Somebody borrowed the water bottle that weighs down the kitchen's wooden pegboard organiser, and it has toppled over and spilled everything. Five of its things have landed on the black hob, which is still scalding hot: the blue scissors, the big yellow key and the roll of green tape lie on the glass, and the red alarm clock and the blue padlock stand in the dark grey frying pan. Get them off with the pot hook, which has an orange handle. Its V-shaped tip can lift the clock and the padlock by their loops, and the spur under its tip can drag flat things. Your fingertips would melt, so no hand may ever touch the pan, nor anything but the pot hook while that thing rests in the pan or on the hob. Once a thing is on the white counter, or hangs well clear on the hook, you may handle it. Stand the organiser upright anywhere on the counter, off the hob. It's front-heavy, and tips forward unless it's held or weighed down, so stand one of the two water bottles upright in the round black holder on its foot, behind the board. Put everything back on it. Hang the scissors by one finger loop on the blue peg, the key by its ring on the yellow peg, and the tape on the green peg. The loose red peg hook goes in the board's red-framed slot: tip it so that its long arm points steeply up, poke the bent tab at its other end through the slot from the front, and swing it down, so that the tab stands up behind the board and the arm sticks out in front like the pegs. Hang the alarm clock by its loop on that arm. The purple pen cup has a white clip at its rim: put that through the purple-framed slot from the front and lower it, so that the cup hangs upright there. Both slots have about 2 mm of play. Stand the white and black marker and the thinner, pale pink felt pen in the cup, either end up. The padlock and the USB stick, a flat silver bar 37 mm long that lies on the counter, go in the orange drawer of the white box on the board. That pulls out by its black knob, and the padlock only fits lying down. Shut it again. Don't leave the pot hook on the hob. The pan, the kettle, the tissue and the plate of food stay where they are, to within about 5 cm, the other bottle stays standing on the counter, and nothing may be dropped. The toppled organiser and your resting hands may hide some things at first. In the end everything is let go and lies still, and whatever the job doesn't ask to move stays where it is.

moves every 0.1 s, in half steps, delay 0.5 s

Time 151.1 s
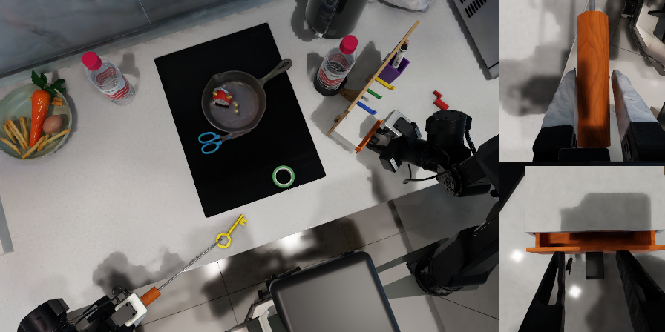C580 R574714304446572544564502577034 L445702212533591525562499422022

R519484491
R516486493501500498500
R514490493
R510490496499500497500
R510490496
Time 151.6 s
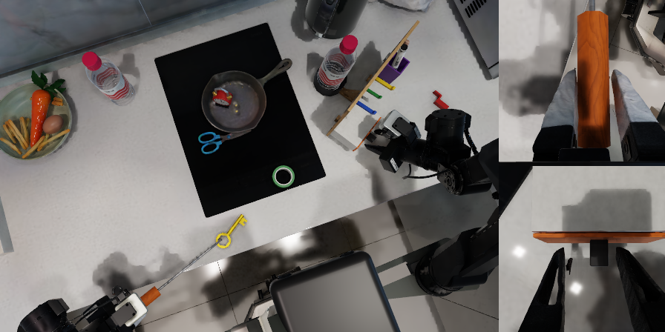C580 R575713302447574541563503577034 L445702212533591525562499422022

R512488496
R510490498501500498500
R504494500
R501496503
hold
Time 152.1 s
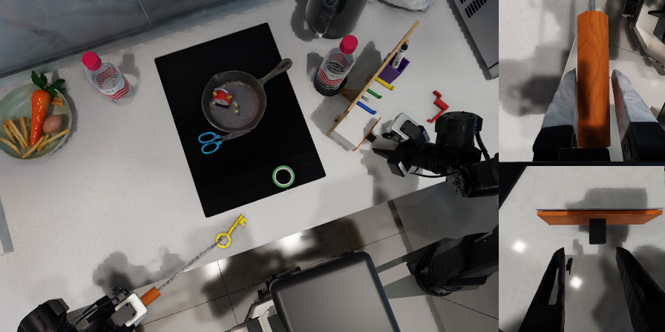C580 R578711299448576540563502577034 L445702212533591525562499422022

hold
R501498503
hold
hold
hold
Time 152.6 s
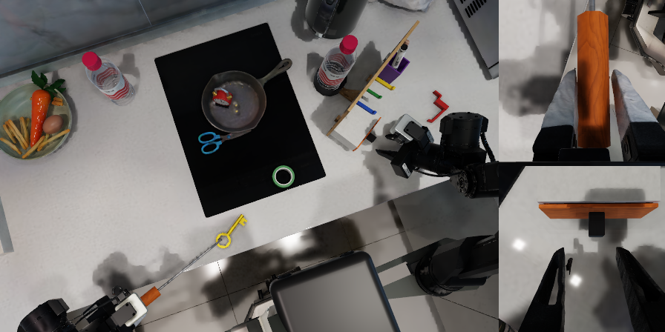C580 R579709299449576540563502578034 L445702212533591525562499422022

hold
R480494490502490496500 L496500531500502500490
R459486479500480494500 L491500559498504499490
R447480472500474494500 L488500577500508500490
R466486484502484496500 L494502547
R464488483502484496500 L494504547
R456490475500480494500 L493502560498502499490
R446484469500474494500 L490502578500506500490
R465490481501482498500 L494504547
R465492481501482498500 L494504545
R458494476500480494500 L493502558498502499490
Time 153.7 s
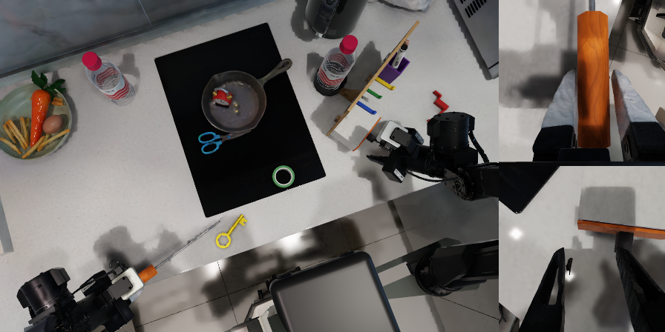C580 R572706295448578534552498585034 L443702224533591524560499420022

R446490469500474494500 L488502577500504500490
R465492481500482496500 L494506547
R465496481500482496500 L494506545498502499490
R458500476500480494500 L493504560498504499490
R446498467500474494500 L487502579
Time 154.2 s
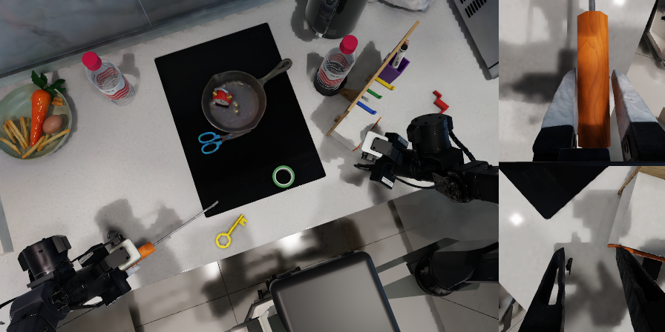C580 R563704290447581526538495592034 L441701238534591523558499419022

R466500477500482496500 L494506547
R465500479500482496500 L494508545498502499490
R459502474500480494500 L493504560498504499490
R446502469499474493500 L489504580
R465502479498482495500 L494508547
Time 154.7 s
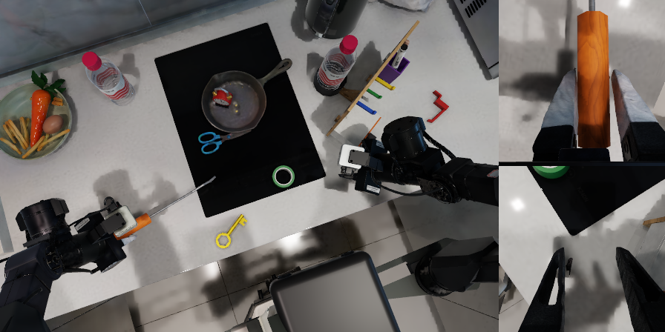C580 R553702285448583518522492597034 L439701253535591523556500417022

R465502479500484496500 L494508545498502499490
R459504474501478492500 L493504558498504499490
R446502467500474494500 L489504580
R441506465499470491500 L493522558
R436506461500466489500 L496536537
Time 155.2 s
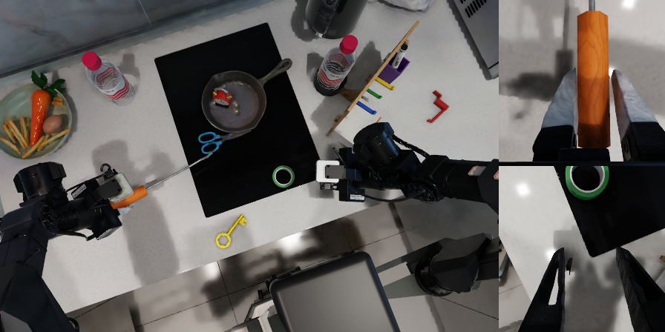C580 R543702279449586510504491600034 L436701267535591522554500416022

R449506471499476491500 L499532517496502498490
R448506470500476494500 L500518506
R441508465502470490500 L501506503
R449506471500476494500
R450508469499476493500
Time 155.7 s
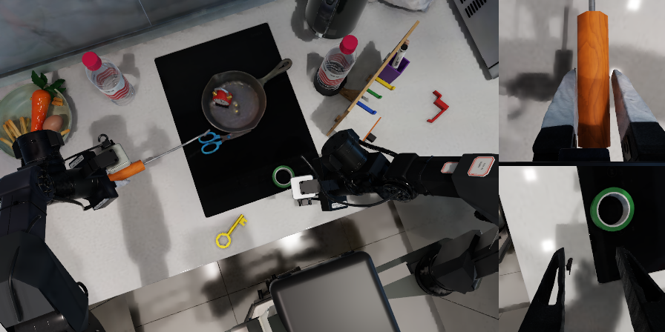C580 R532703273454589501484490598034 L434702281536591522552501414022

R444510464500472489500
R447506472500478494500
R450514469499476491500
R445518466500470489500
R449514472500476494500
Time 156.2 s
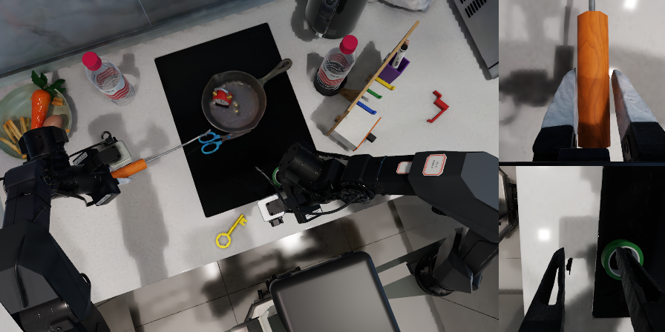C580 R520704267461592492462492592034 L434705282536591520552499414022

R452520469501478492500
R452522469502476490500
R448518470500478494500
R472516480500486496500
R478512485502488496500
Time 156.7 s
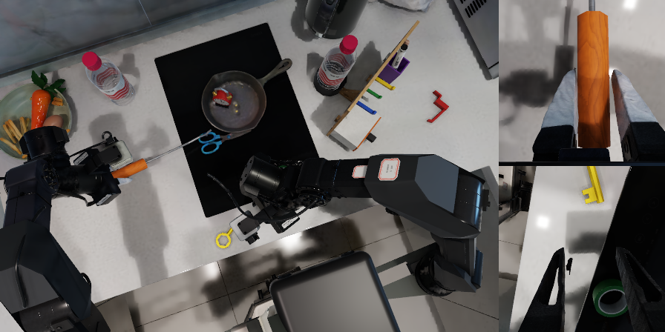C580 R507706260469594485443494582034 L434705282536591520551498414022

R478512485502488496500
R473510482501488498500
R480514485500490496500
R486512488500492496500
R487508490500494496500
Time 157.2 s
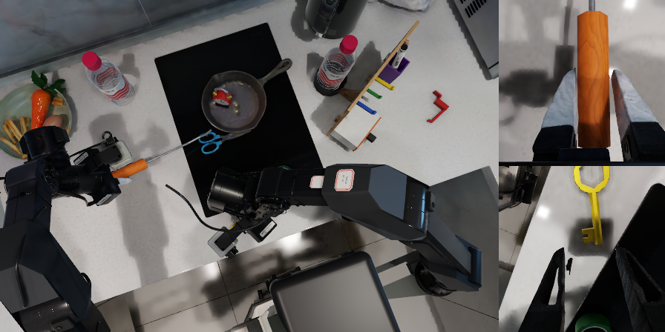C580 R498710255478596482430498571034 L434705282536591520551498414022

R487508488501494498500
R486508488501492498500
R487508488501492498500
R492506492
R498504495
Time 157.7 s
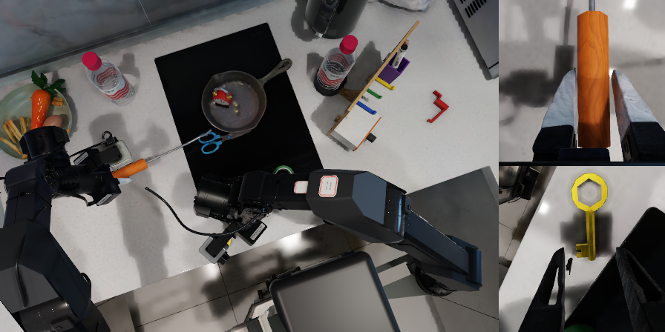C580 R493712252482596481424499565034 L434705282536591520551498414022

R500502496
R500502496
R502504496
R502504494
R502502496
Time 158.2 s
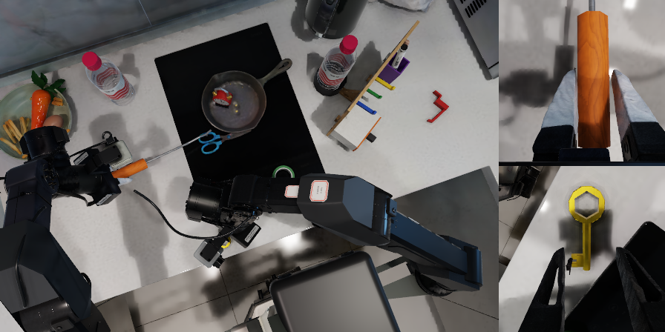C580 R490713251483597480422499562034 L434705282536591520551498414022

hold
hold
hold
R503522499
R504538500
R510542498
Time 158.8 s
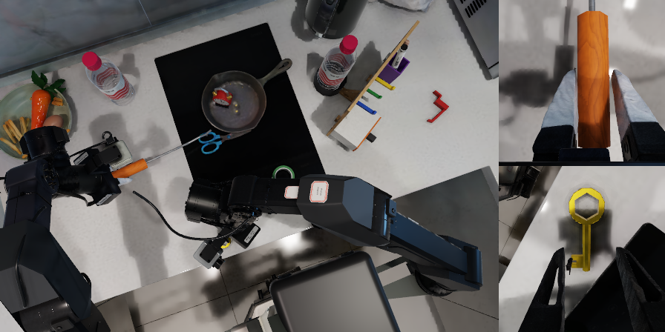C580 R490713251483597480421499562034 L434705282536591520551498414022

R507536499
R506528500
R504524502
R504520502
R502514501
R502512501
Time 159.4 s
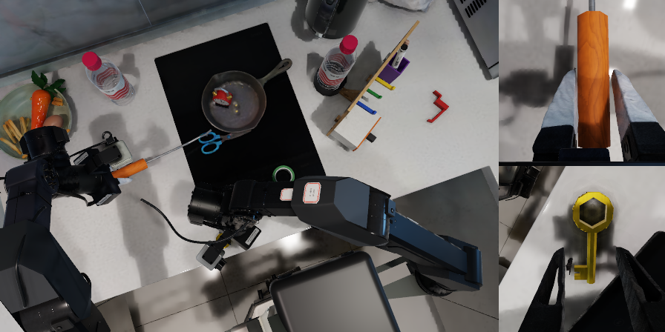C580 R490719249483597480421499561034 L434705282536591520551498414022

R499514502
R500516500
R500516500
R500510500499500497466
R499504502499500497466
